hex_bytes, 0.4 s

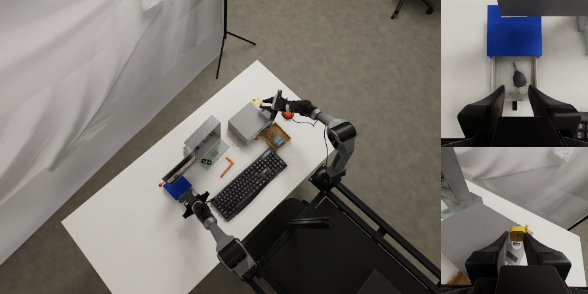R 214 1287 610, -80 49 33, 30 -15 94, 25. L -148 1378 115, -26 93 26, 71 1 71, 42. Camera 1434, -1 96 28, 100 1 0

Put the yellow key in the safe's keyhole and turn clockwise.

7E07E781C800800800DA880080080080080080090F
